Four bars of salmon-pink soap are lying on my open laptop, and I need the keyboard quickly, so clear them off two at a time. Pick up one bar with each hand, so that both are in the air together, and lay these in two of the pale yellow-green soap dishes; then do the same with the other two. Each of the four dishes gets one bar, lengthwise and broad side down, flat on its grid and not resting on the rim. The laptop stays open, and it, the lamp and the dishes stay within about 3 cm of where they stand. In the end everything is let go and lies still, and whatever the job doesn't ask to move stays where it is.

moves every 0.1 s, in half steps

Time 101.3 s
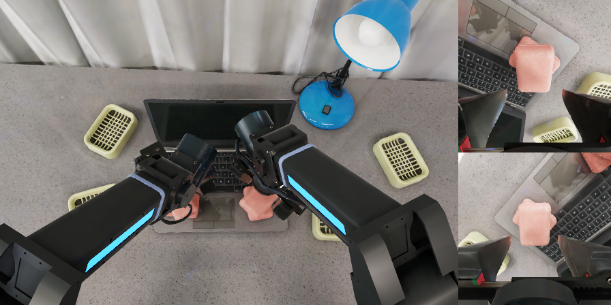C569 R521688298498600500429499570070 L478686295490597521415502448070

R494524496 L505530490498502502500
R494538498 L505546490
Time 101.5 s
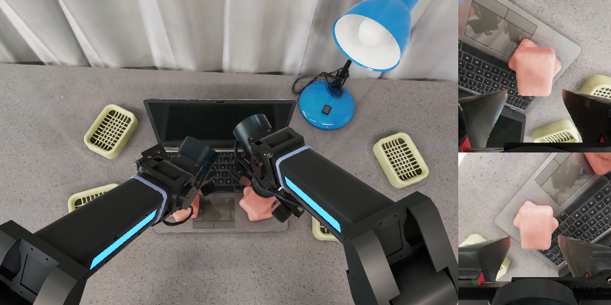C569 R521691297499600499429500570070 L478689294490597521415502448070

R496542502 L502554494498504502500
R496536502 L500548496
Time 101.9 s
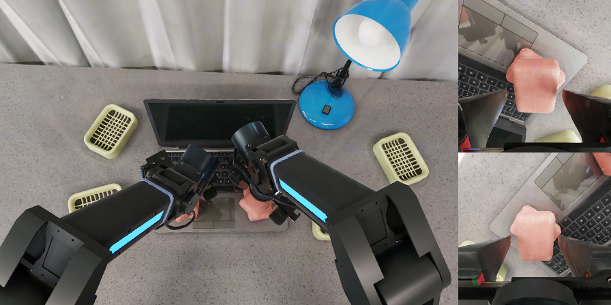C569 R521697297499600499429500570070 L479696294490597521414503448070

R498518502 L498524496
R500510502 L496518496
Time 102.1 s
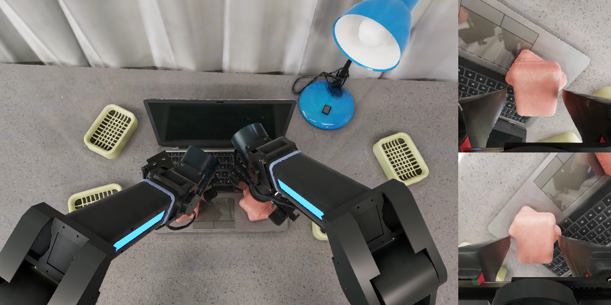C569 R521699297499600499429500570070 L479698294490597521414503448070

R500504502 L496512496
L496510494
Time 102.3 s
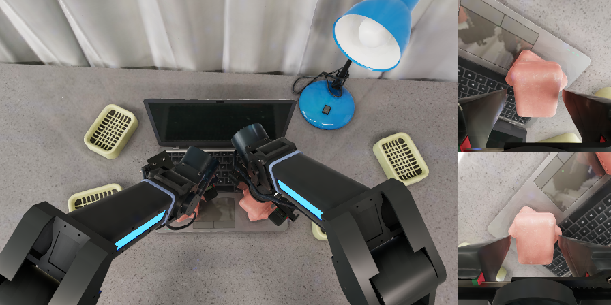C569 R520699297499600499429500570070 L479698294491597521414503448070

L496508494
L496508494
L496508494
L496508494
L494510494
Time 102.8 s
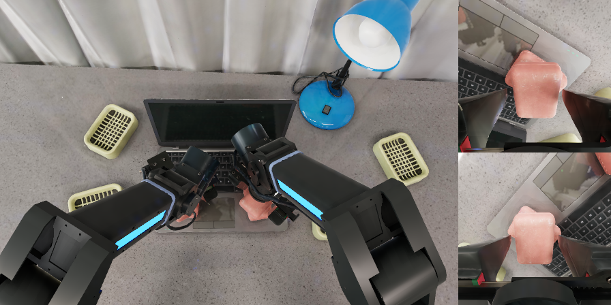C569 R520699297499600500429499570070 L479698294490597521414503449070

L496506494
L496504496
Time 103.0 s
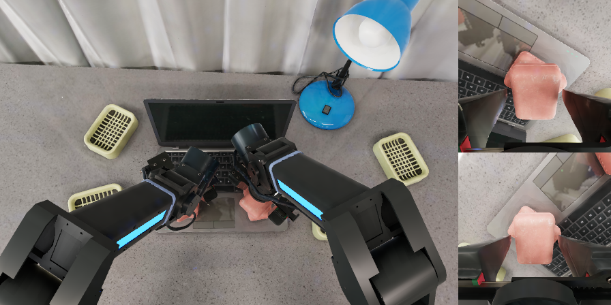C569 R520699297499600500429499570070 L479699294490597521414502449070

L496504496
L498502498
hold
L498502498
L498504498
L498504498
hold
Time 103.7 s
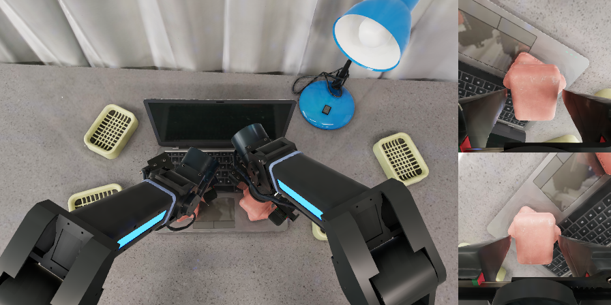C569 R520699297499600500429499570070 L479699294490597520414502449070

hold
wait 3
R500500500500500502460 L498500500500500500460
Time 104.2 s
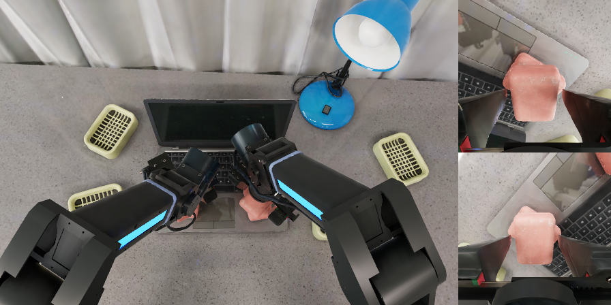C569 R520699297499600500429499570063 L479699294490597520414501449063

R500500500500500502460 L498498500500500500460
R498500500500500502460 L498500500500500500460
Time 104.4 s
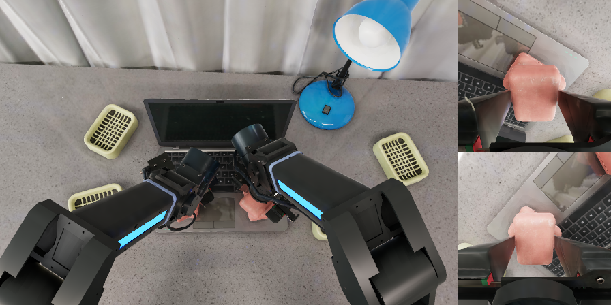C569 R520699297499600500429499570055 L479699294490597520414501449055

R498500500500500502460 L498500500500500500460
R498500500500500502460 L498500500500500500460
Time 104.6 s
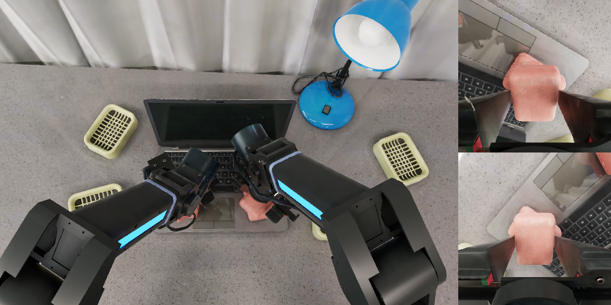C569 R520699297499600500429499570055 L479699294490597520414501449055

R498500500500500502460 L498500500500500500460
R498482500 L498484500
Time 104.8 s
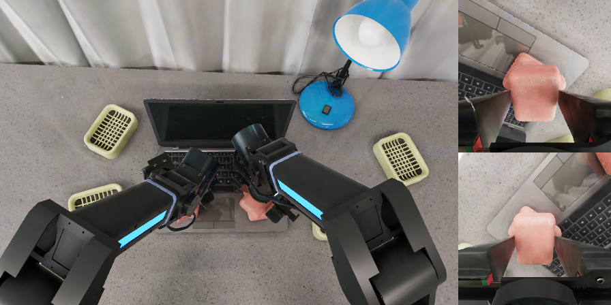C569 R520699297498600500429499570055 L479699294490597520414501449055

R498466500 L498468500
R518438497500490500490 L492438508500506500490
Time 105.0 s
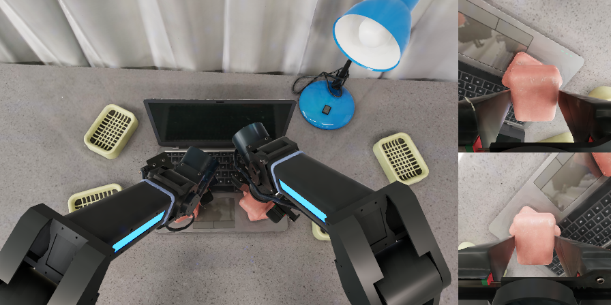C569 R521696296498600499428499569055 L478696293489598519413500450055

R538418496500480500490 L485416517502514500490
R589444493500458498490 L445438545502532500490
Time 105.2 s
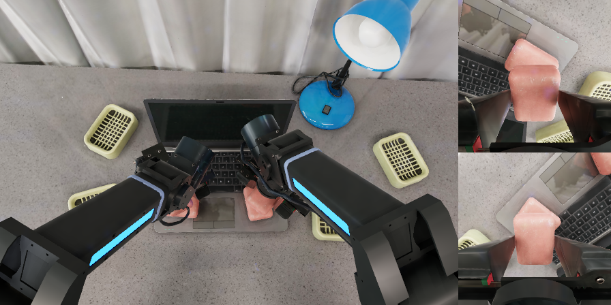C569 R525688297497600500423498564055 L476688296491597521411501455055

R629480484500438498490 L410472567500546500490
R649512483500424496490 L393500588500560500490
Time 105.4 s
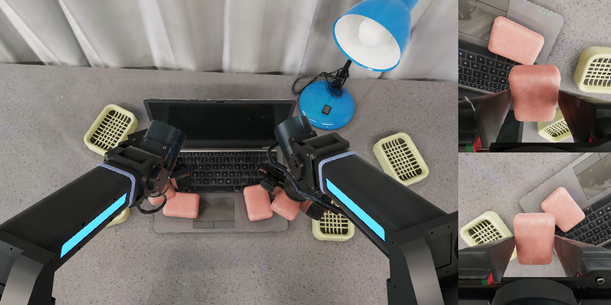C569 R539688294498600498412500548055 L465687302493598521406500467055

R643520490502416498490 L400508600502570500490
R620528499506426500490 L418512607502578498490
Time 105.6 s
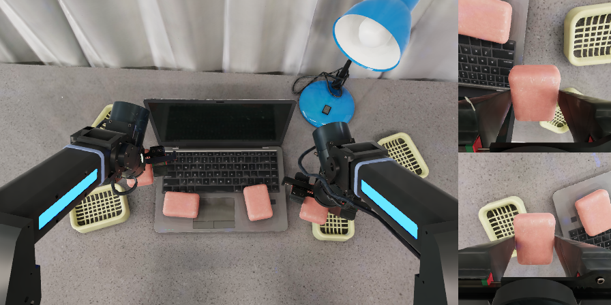C569 R553691292498600497404499527055 L455688312498598522401500487055

R604532500506440500490 L421512610502578498490
R560534506506460500490 L423514610502574498490
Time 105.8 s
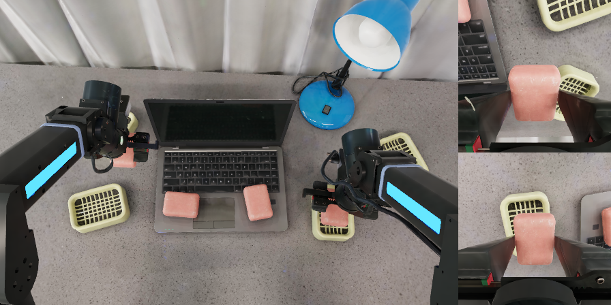C569 R562694291499600498401499511055 L446690323502598522400500510055

R526536508504476500490 L426516606500570498490
R504520508502488500490 L441524589500558496490
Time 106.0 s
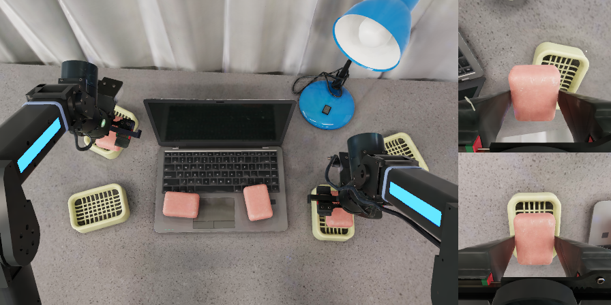C569 R564697291499600498400499505055 L439691331505598521403499525055

R498504508 L454532571500546496490
R498496508 L482536539498530496490
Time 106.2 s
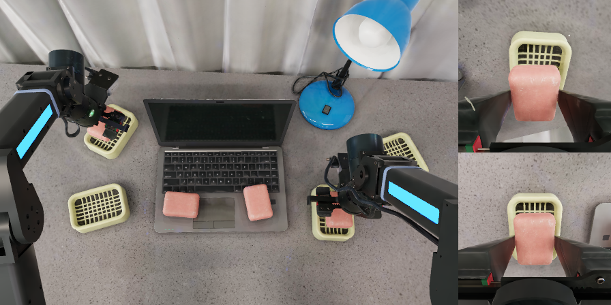C569 R564699291499600498400499503055 L433694339508598520408499538055

R498496508 L499534516500516494490
R498496508 L510518507500508494490
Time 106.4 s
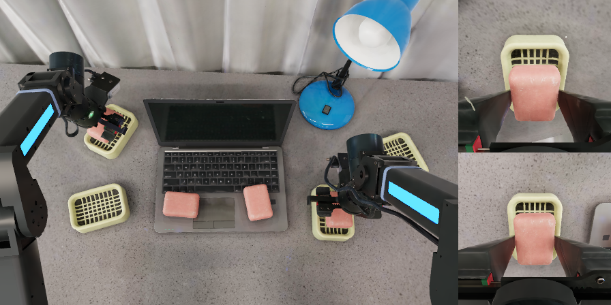C569 R564698291499600498400499503055 L431699339509598518410500544055

R498496508 L509502511504504494490
R498498506 L507496510504502494490
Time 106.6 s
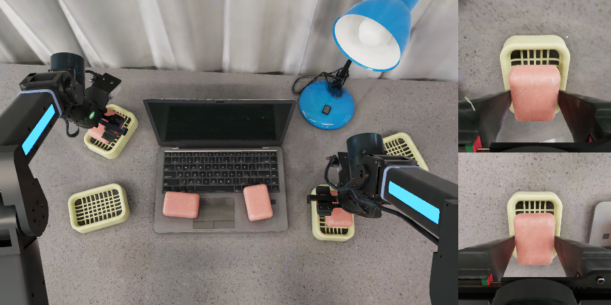C569 R564698291499600498400499503055 L431699340509598518411500545055

L508496508504500494490
L508494508504500494490
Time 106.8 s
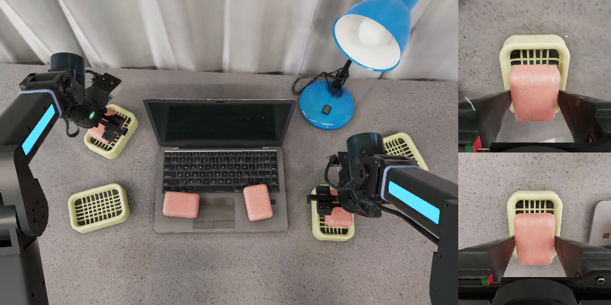C569 R564698292499600499400499503055 L431700340509598518411500545055

L508494508502500494490
L508494508502500494490
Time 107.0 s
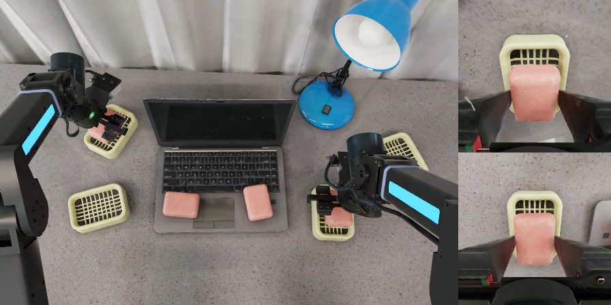C569 R564698292499600499400499503055 L431699340509598518411500545055

L508494508502500494490
L508498504502500494490
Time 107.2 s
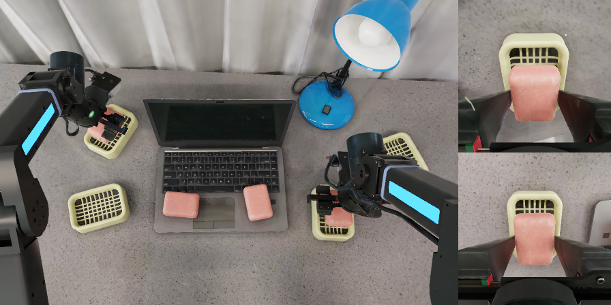C569 R564698292499600499400499503055 L431699340509598518411500545055

L508498504502500494490
L508498506502500494490
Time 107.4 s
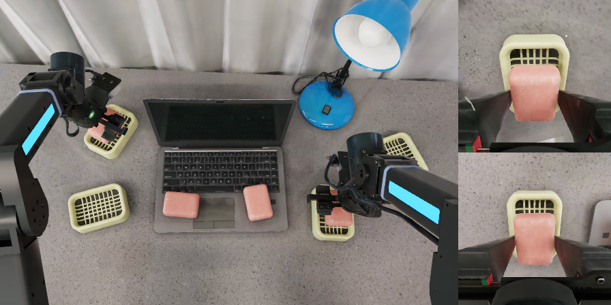C569 R564698292499600499400499503055 L431699340509598518411500545055

L508496506504500494490
L508496506504500494490
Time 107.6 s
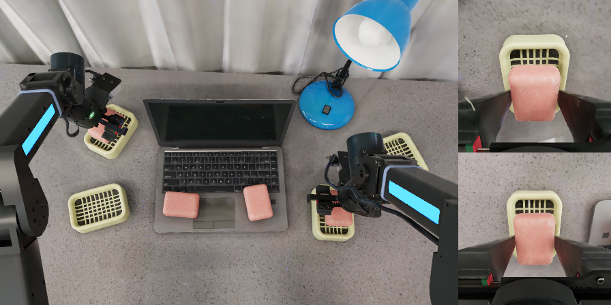C569 R564698292499600499400499503055 L431700340509598518411500545055

L508496508502500494490
L507492510504500494490
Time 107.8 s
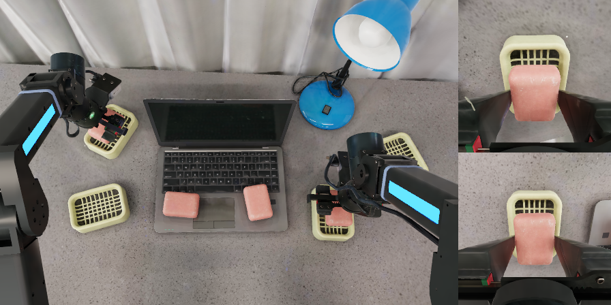C569 R564698292499600499400499503055 L431699340509598518411500545055

L508494508504500494490
L508496506502500494490
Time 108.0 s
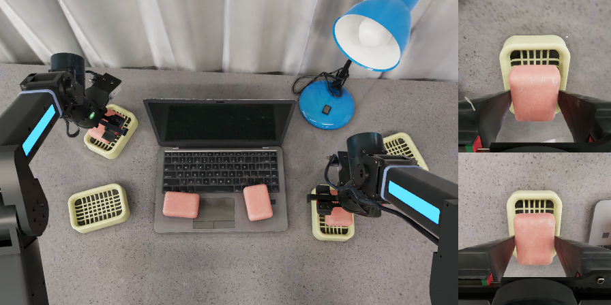C569 R564698292499600499400499503055 L431700340509598518411500545055

L508492508504500494490
L508494508504500494490
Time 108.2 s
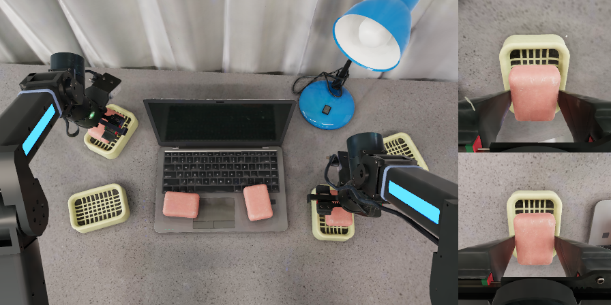C569 R564698292499600499400499503055 L431700340509598518411500545055

L508496506502500494490
L508492508504500494490
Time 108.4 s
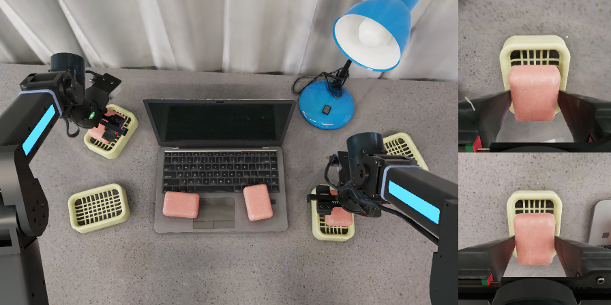C569 R564698292499600499400499503055 L431700340509598518411500545055

L508492508504500494490
L508494508504500494490
L507492510504500494490
L508492508504500494490
R502512500500502500490 L503502512504500494490
R502524500 L501510516504500494490
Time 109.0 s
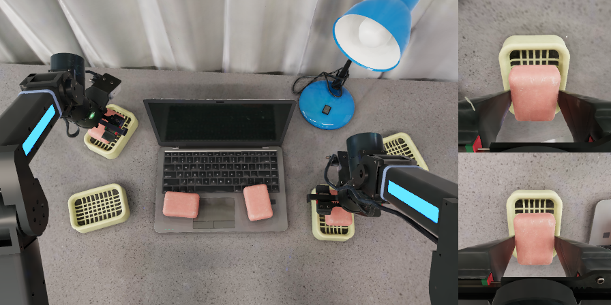C569 R564699292499600499400499503055 L431700340509598518411500545055

R500530500 L501518516504500494490
R500528498 L505522510502500494490
